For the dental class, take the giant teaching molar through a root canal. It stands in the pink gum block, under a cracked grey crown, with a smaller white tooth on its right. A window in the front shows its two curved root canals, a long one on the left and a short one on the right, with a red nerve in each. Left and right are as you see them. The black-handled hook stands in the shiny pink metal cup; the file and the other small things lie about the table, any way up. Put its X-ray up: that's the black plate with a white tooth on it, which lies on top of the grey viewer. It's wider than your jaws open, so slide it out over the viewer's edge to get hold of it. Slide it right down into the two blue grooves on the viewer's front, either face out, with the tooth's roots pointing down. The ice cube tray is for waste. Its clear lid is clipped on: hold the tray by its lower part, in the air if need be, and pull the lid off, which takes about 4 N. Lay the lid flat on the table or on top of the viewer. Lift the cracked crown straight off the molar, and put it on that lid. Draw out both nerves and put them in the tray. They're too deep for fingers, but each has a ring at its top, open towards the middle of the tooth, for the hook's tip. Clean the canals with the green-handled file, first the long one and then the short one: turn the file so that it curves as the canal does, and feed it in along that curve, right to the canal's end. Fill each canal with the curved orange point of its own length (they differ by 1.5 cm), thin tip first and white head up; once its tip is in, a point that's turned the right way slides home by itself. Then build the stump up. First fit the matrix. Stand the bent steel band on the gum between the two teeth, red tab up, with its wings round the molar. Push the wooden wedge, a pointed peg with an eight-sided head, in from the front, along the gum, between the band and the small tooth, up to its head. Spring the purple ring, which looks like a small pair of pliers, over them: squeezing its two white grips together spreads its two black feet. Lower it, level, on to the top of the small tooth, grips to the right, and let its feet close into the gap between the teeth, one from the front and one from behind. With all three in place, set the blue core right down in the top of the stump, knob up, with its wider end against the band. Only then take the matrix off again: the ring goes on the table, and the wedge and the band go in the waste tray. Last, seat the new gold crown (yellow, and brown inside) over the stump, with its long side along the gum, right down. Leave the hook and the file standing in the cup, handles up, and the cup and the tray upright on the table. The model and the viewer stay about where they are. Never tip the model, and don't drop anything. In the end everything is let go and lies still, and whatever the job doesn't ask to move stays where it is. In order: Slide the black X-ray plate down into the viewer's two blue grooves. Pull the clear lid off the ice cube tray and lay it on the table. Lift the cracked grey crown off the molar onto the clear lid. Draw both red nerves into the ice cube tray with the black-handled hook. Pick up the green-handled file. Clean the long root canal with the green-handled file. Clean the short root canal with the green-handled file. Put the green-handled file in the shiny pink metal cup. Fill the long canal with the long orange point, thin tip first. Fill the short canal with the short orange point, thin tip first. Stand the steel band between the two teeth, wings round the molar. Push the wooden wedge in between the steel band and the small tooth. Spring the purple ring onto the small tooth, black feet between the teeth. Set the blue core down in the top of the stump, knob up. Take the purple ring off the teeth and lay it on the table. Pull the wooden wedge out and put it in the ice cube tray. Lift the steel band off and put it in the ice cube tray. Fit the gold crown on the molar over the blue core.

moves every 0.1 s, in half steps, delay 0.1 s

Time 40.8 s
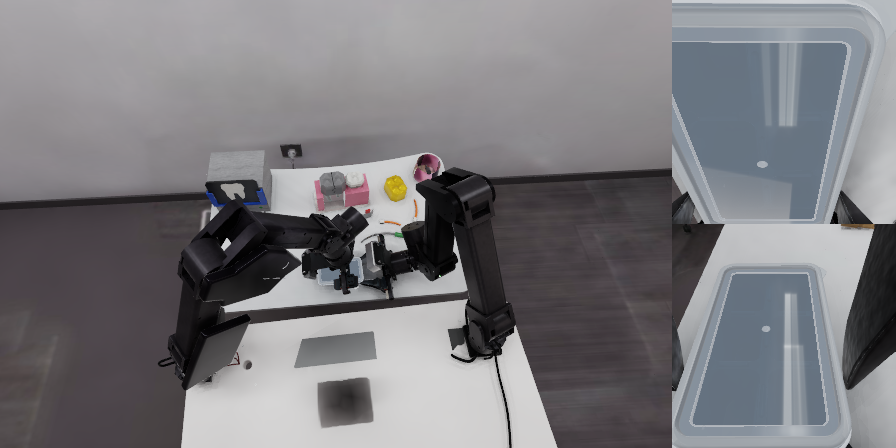C562 R507732336409541492491501600054 L506723335526596500493502600068

R504508500503504494490 L500446498
L498460498
L496476498
L496484498
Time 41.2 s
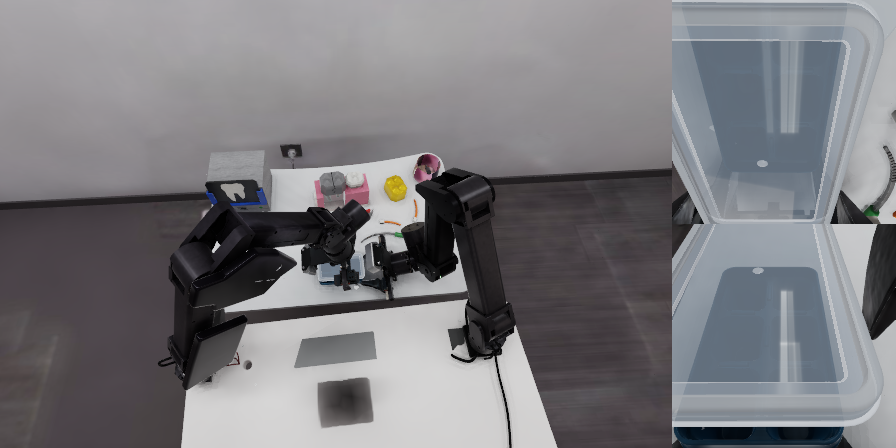C562 R508733336410544494493499600054 L506716336527596500494502600068

L498488498
L498488500
L498488500
L498488500
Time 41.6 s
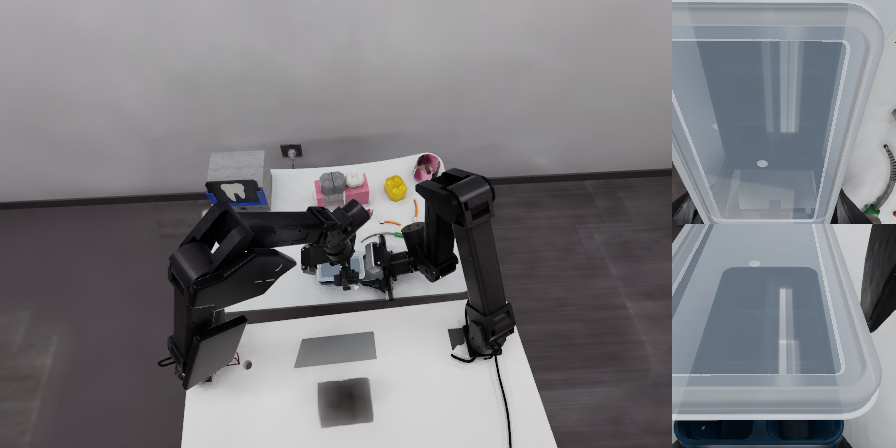C562 R508733336410544494493499600054 L506716335526596500494502600068

L498492500
hold
hold
hold
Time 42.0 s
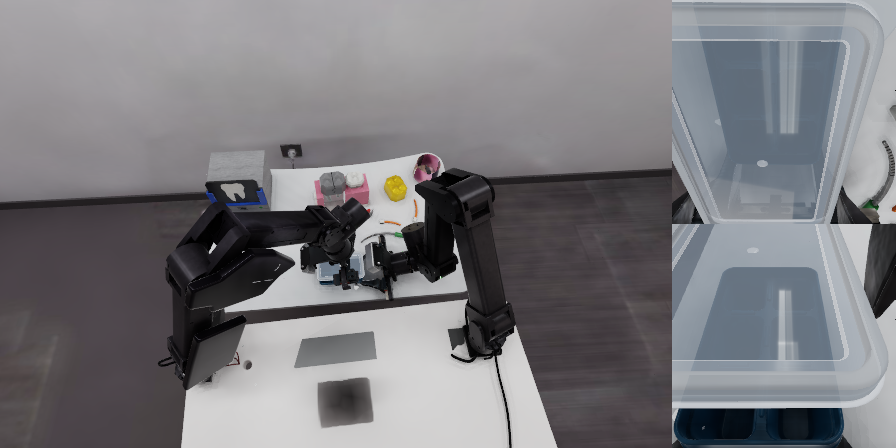C562 R508733336410544494493500600054 L506715335527596499495502600068

hold
R500498500500498500522 L489502511502490500490
R500498500500498500522 L478504520502482500490
R502500498500498500519 L457508532504468500490
R502500500 L442512538504458500490
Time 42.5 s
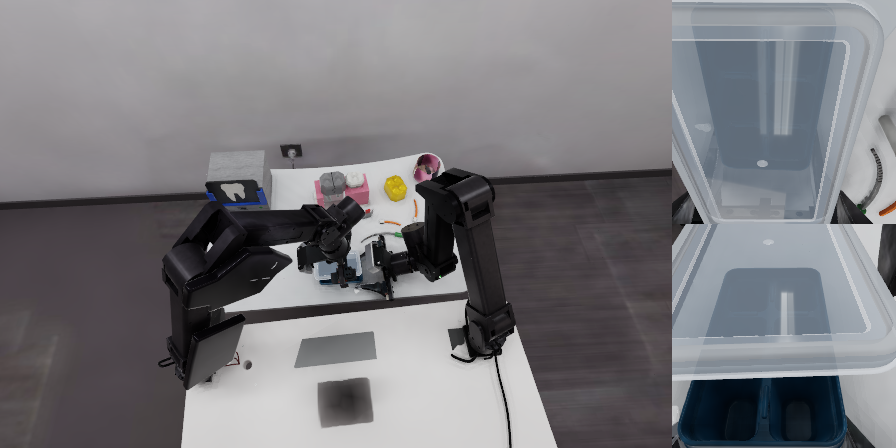C562 R508733335410543493492500600074 L502715338527596502486502599068

R510496499 L419512550502448500490
R519492496500498500500 L402512558502440500490
R536482498 L389508563502438500490
R548474499 L387506565502436500490
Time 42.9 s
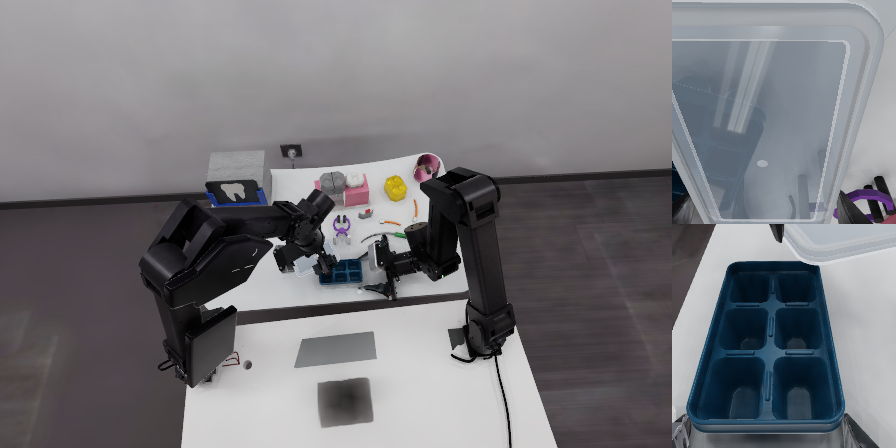C562 R512732336411545494493500600075 L483717348524596512452501588068

R536456504498500502500 L410518553502442500490
R516442504498502502500 L432532541502448502490
R509426515501516510500 L466550521502466500490
R513420527502530516500 L487564509502480500490
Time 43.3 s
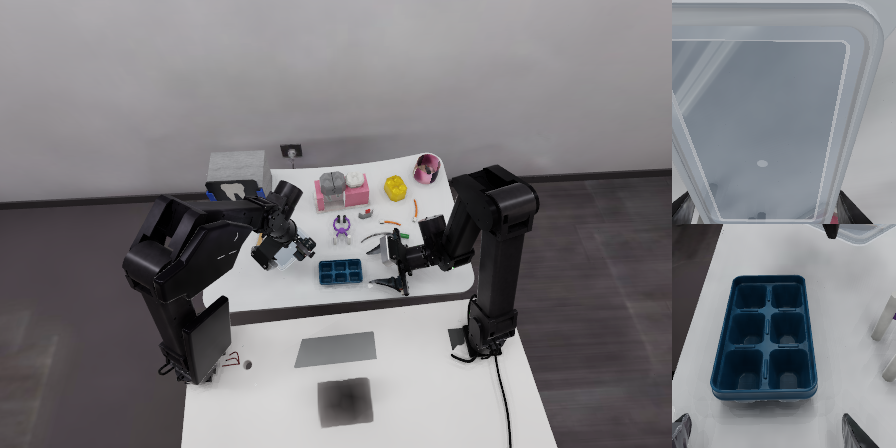C562 R517724337410544497496500600075 L470720355519596519429500570068

R530412563506544523500 L500558500500492500490
R545410595510554525500 L502546500500498500490
R552410602509556527500 L502534500
R550410598507556527500 L500528500
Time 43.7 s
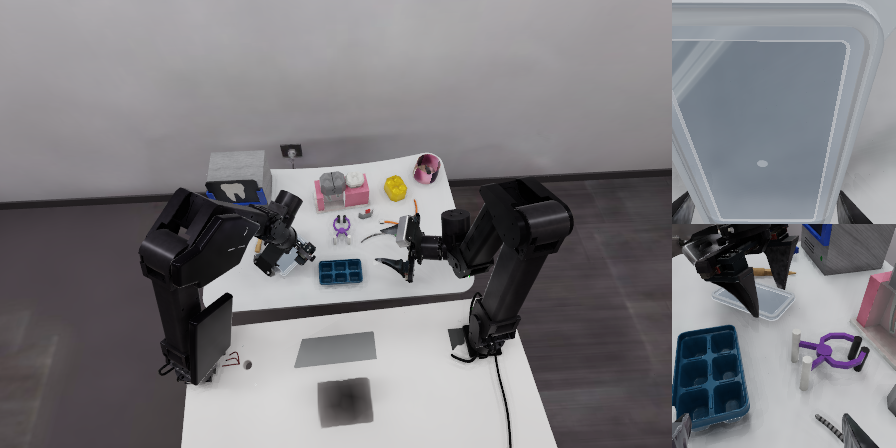C562 R525707351409530529529498596075 L469730355518596520425501567068

R542420581506548525500 L500516500
R534430566506540521500 L498508498
R520452540505524513500 L498504498
R512470525505514509500 L498504498
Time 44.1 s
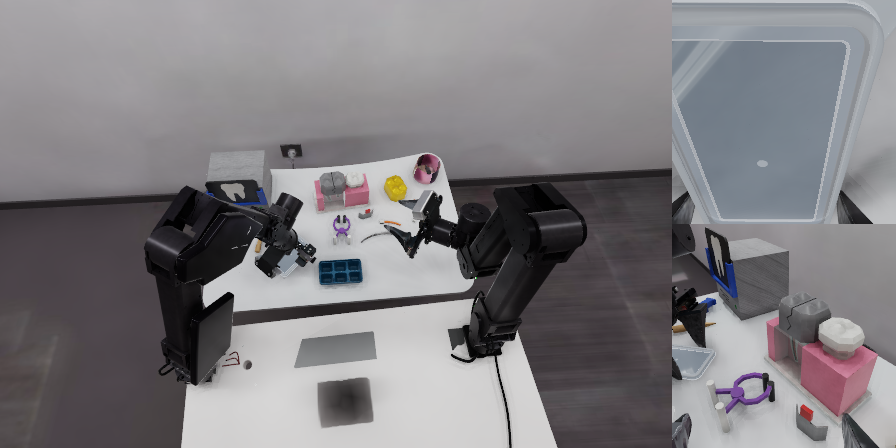C562 R531696363416519552553500585075 L469732355518596520425500567068

R505484513504506504500 L498504498
R503490508 L498504498
R503492506 L498504498
R501492506
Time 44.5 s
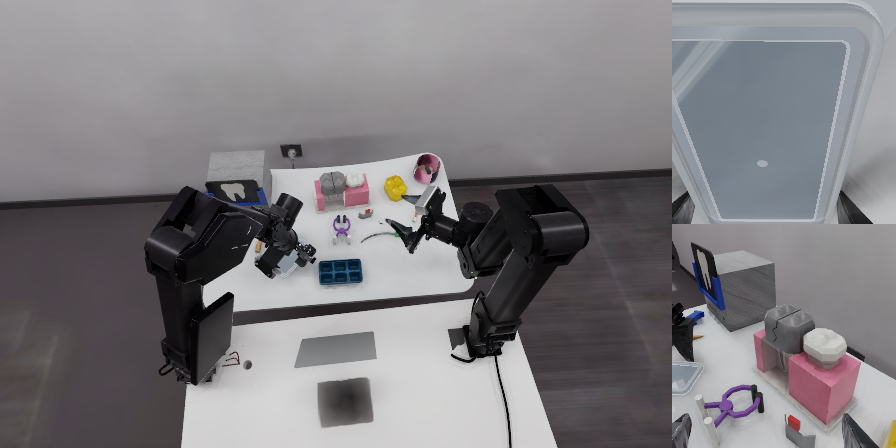C562 R531695363417518553554501584075 L469732355518596520425500567068

R501492506
R501492506
R502494504
R502496504
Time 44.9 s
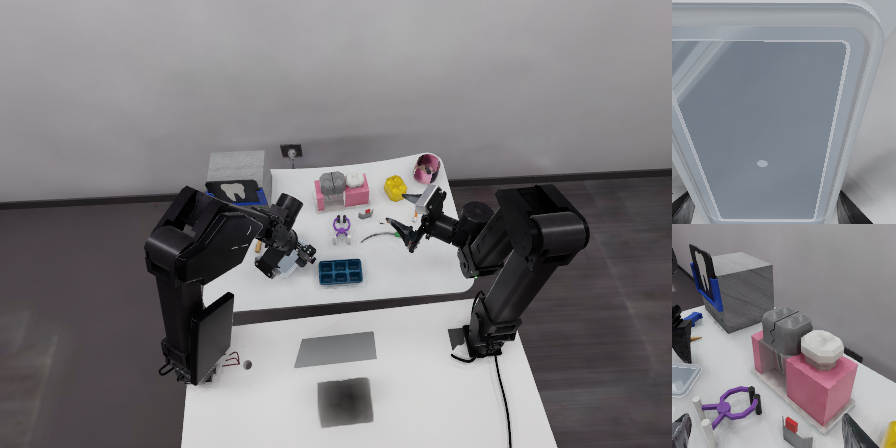C562 R531694364417517554554500584075 L469732355518596520425500567068

hold
hold
hold
hold
L500500500500500502514
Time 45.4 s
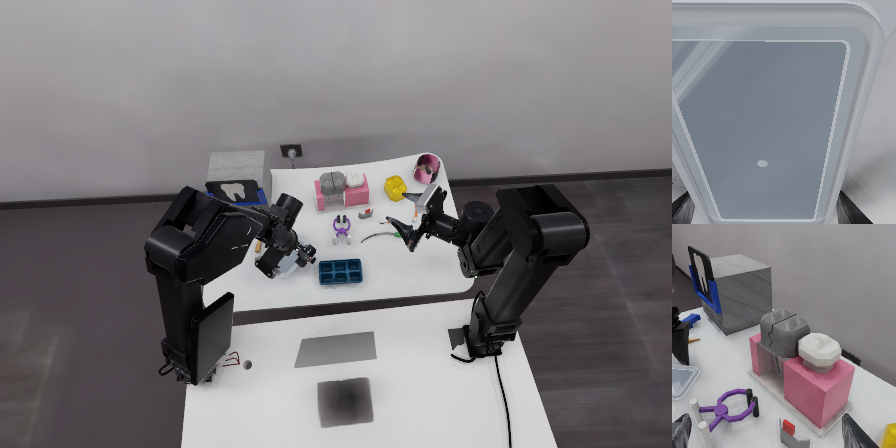C562 R532694364417517554555500584075 L469732355518596520425500567068

L500500500500500502514
L498502498498500500512
L498502496
L498502496
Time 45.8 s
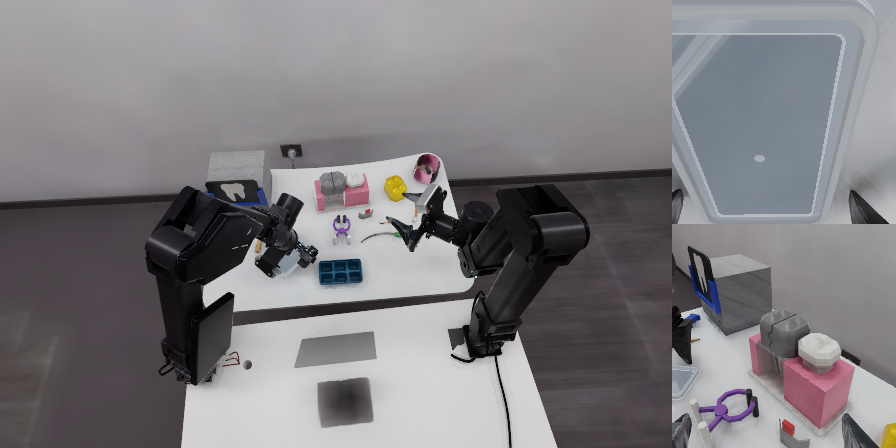C562 R532694364418517554555500584075 L469732356518596520425500566081

L498502496
L498502496
L499500494
L497500494
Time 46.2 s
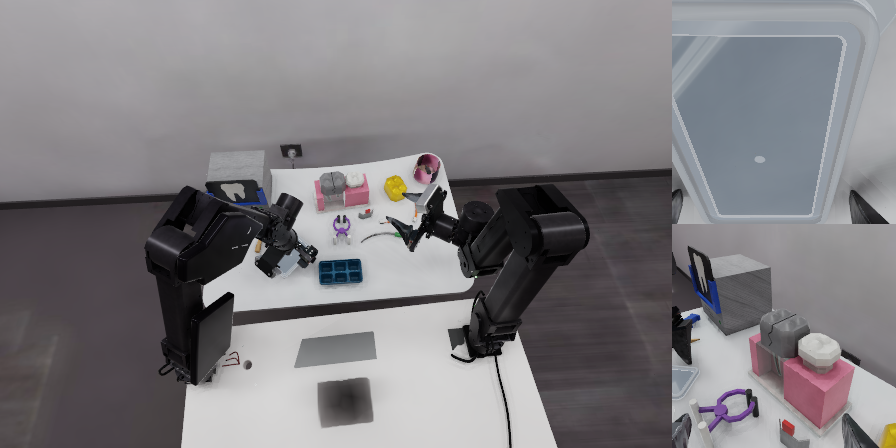C562 R532694364418517554555500584075 L469732355518596520425500566081

L495488489498500504500
L491474487
L491446491500502502500
L494422497502502498500
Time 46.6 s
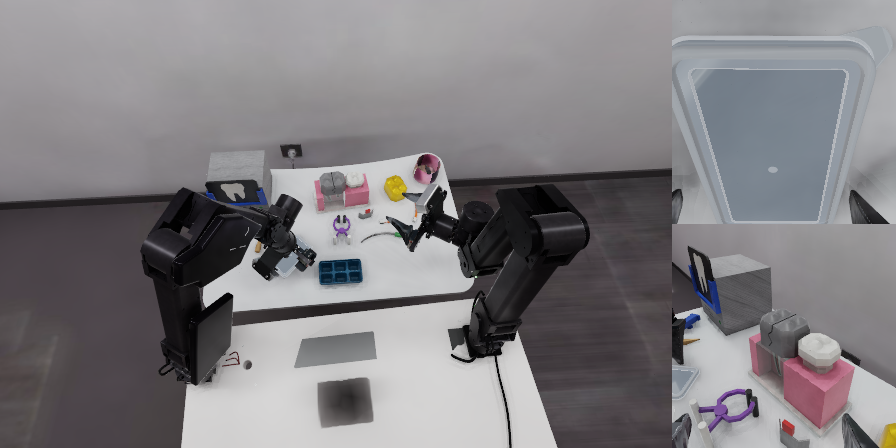C562 R532694364418517554555500584075 L467728352516597516426501567081

L503420508501514494493
L512426517499524490493
L533430548501534486495
L551428575504540484500
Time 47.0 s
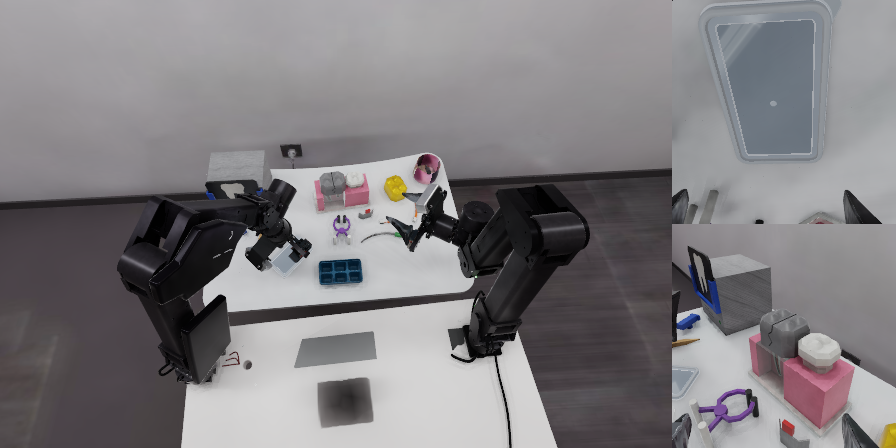C562 R532694364418517554555500584075 L469715355523597513434505575074

L560434599508544483500
L560440603506546482500
L558444602510548481500
L552448598512550479500
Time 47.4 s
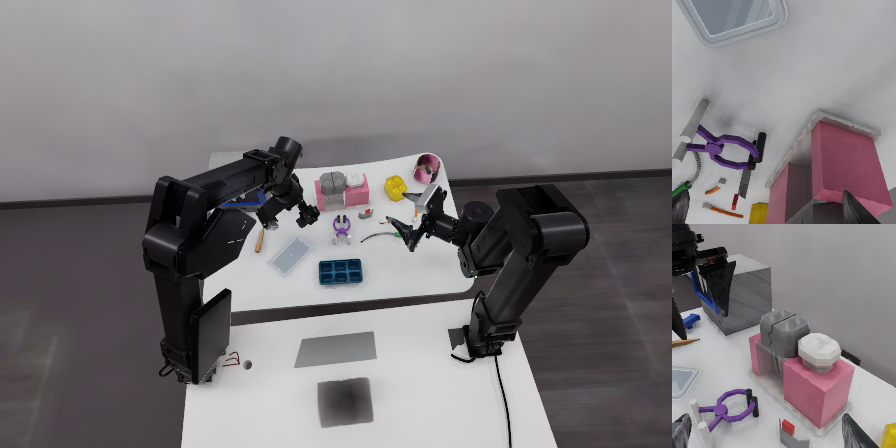C562 R532694364418517554555500584075 L481704376536593508457509590074

L538458580516546480500
L527466567518542482500
L519474548516530485500
L514480538513518489500
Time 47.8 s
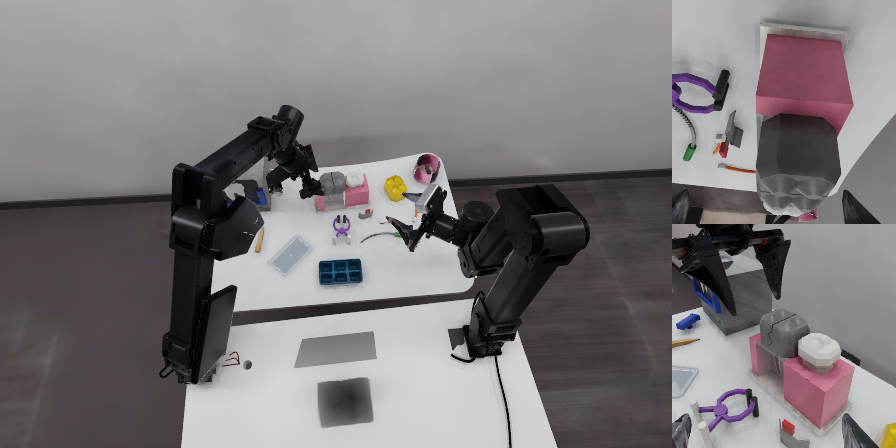C562 R532694364418517554555500584075 L487700389547588505482505598074

L510484521509510493500
L507486513506504497500
L505486509506502497500
L503486508506500497500
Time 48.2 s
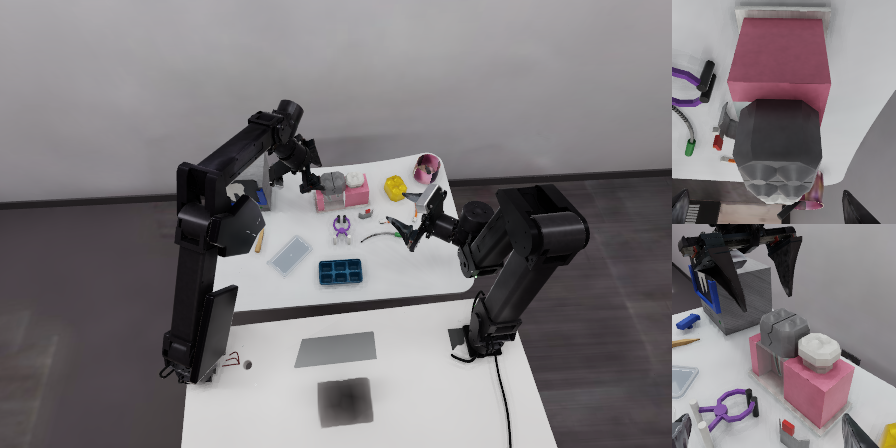C562 R532694364418517554555500584075 L487699391549587504485504599074

L505488509506500497500
L505484511506500497500
L505484509506500497500
L503486506
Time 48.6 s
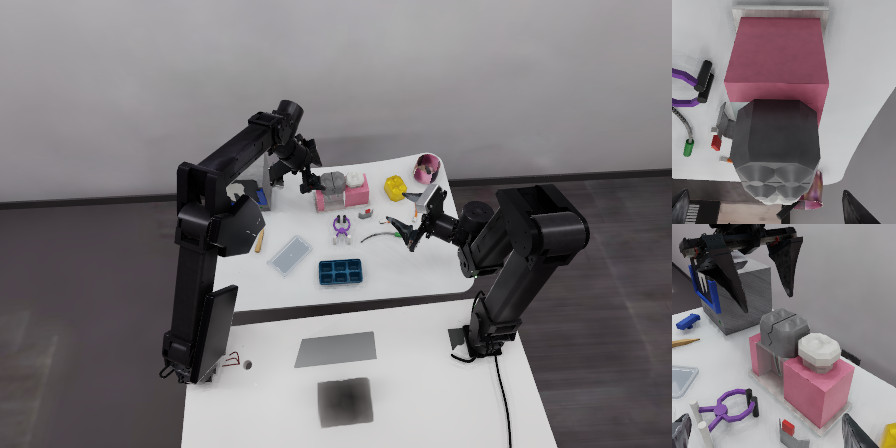C562 R532694364418517554555500584075 L488699391550587505485502599074

L502492504
hold
hold
L510514503
L518528504
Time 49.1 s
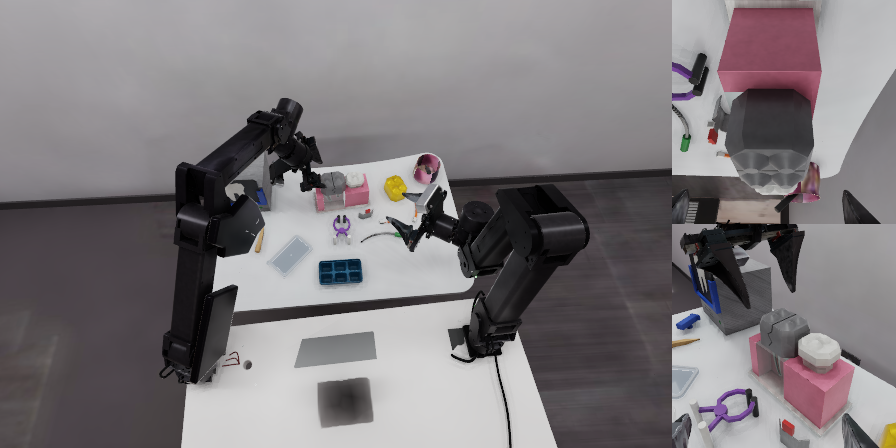C562 R532694364418517554555500584075 L488698392550586507485500599074

L526546505
L528558505
L522550504
L516540504
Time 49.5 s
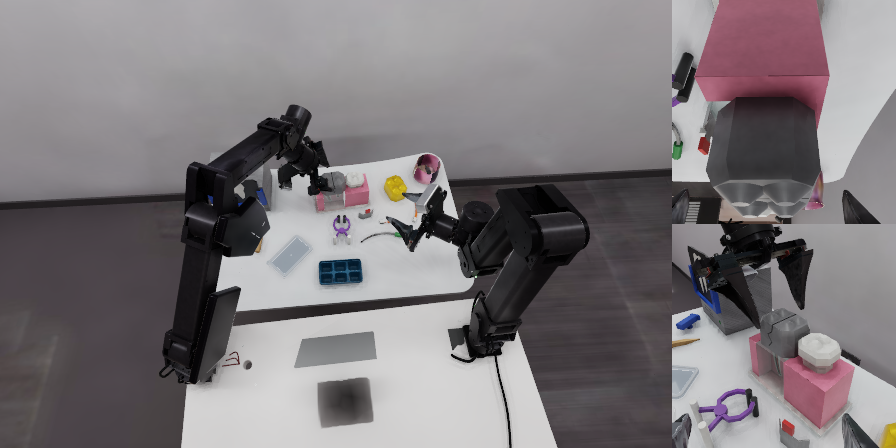C562 R532694364418517554555500584075 L493706393551586506487501599074

L510530503
L506530503
L500522500
L496514500
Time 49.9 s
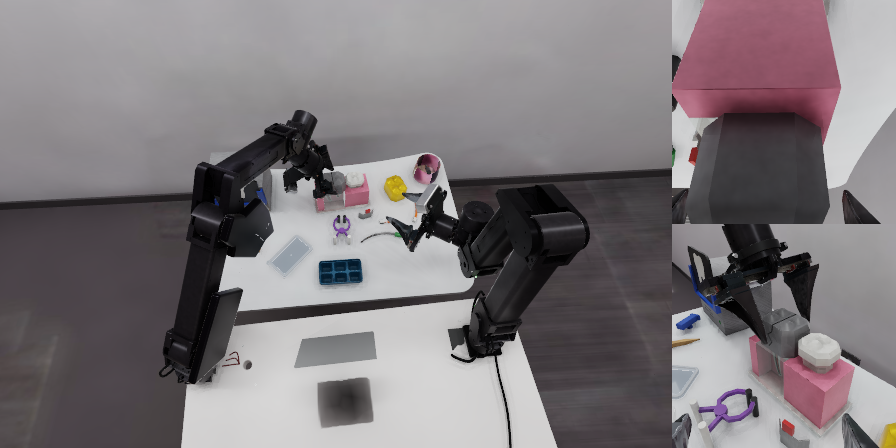C562 R532694364418517554555500584075 L495709393551586507486500599074

L494510499498498504460
L496510500498498504460
L496510500498498504460
L496510500498498502460
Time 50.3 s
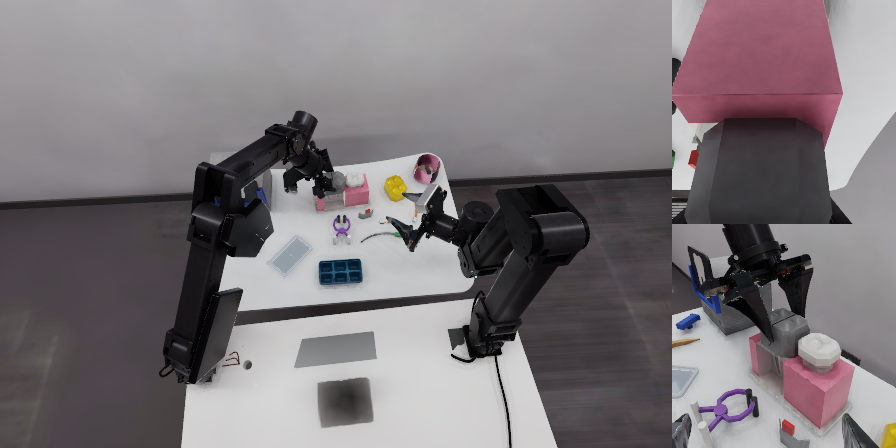C562 R532694364418517554555500584075 L495709393551586507486500599052

L496510500498498502460
L496508500498498502460
L496508500
L496508500
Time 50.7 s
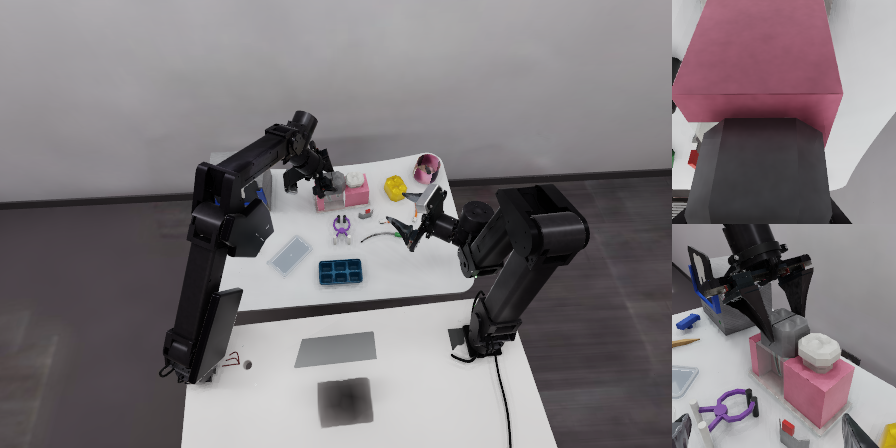C562 R532694364418517554555500584075 L495709393551586507486501599052

L496508500
L496506498
L496506498
L498506500
L498506500
L498506498
L498504500
L498504500
L498506500
L498504500
L498504500
L498504500
L498504500
L498490498
L498476496
L498466496
L498458496
L498450496
L501444494
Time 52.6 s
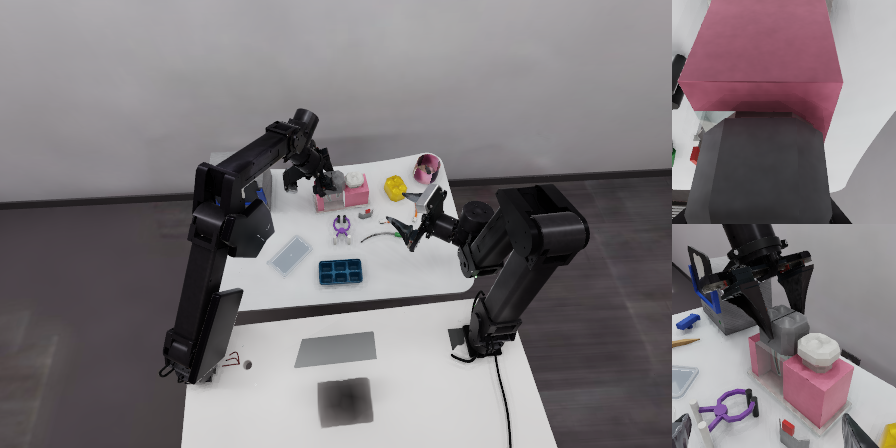C562 R532694364418517554555500584075 L495707393549587506485502599052

L501430494500500496490
L498418496
L496416496502490496490
L496418496509482493490
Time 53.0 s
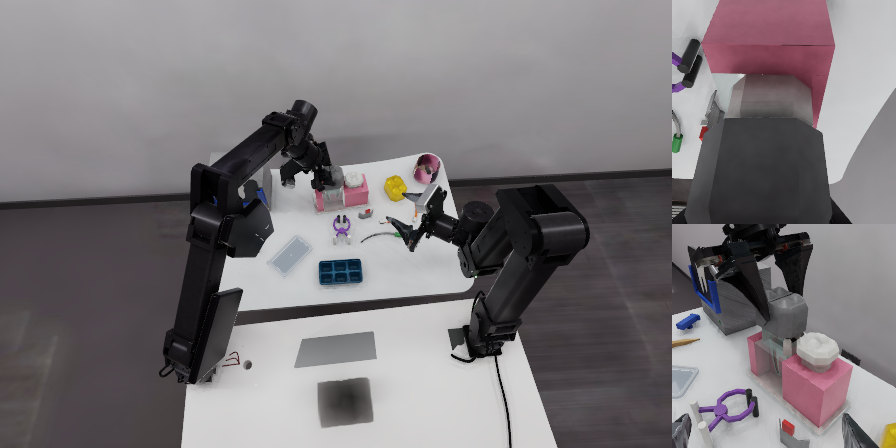C562 R532694364418517554555500584075 L493699392547588506481503598052

L485444472511474491490
L471472451509472491490
L457498431509468491490
L451510425511464489490
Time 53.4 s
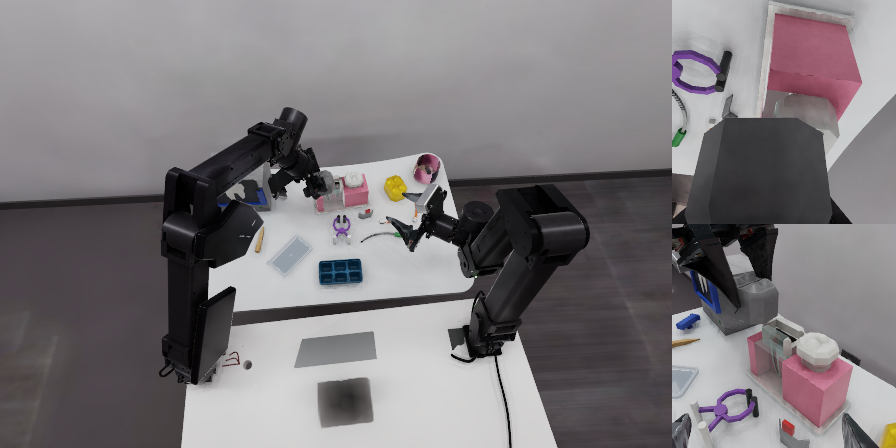C562 R532694364418517554555500584075 L485699381544588515462503593052

L449516423513462489490
L449516427513462489490
L451520427513464489490
L453524427511464491490
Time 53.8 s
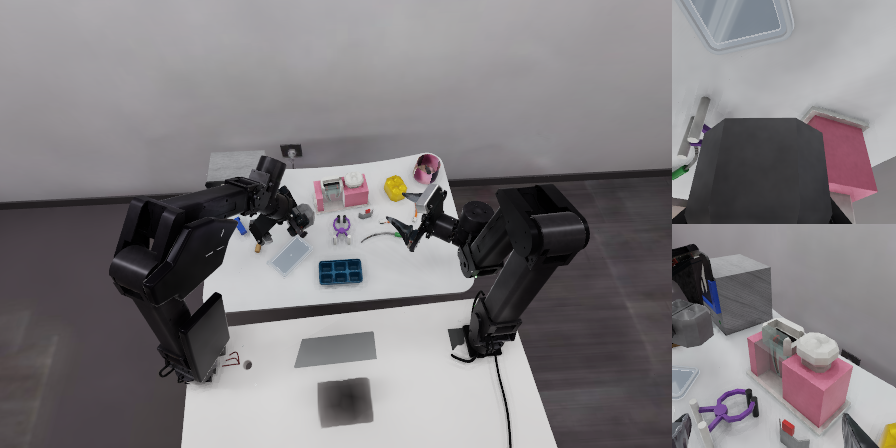C562 R532694364418517554555500584075 L471708361538588527440501580052

L467528446511470491490
L482530464511474491490
L497520488509484491490
L508510501507492493490
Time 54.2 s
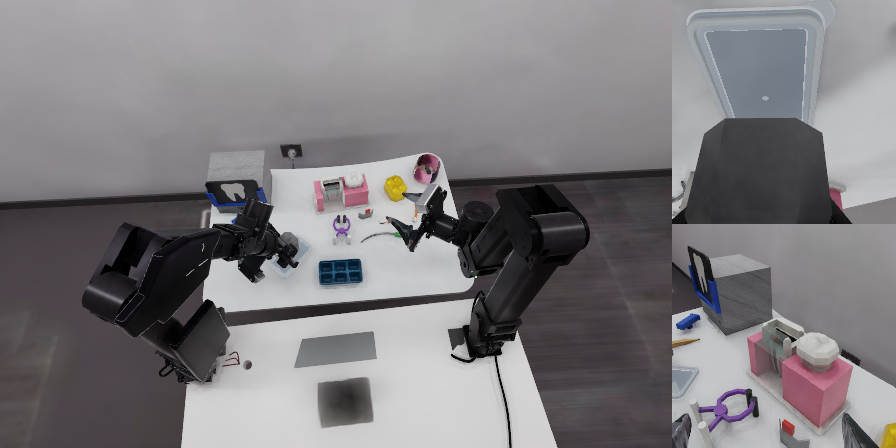C562 R532694364418517554555500584075 L463718349532588535426500567052

L515496510507500493490
L515490508505504492490
L515484510507504493490
L515484510507504493490
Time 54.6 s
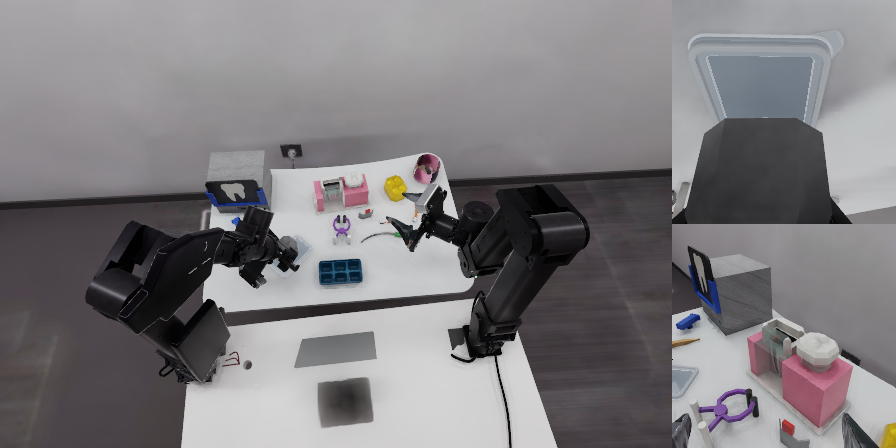C562 R532694364418517554555500584075 L463719349532588536424500565052

L515482510505504492490
L515482510505506492490
L514486505505506494490
L508492503
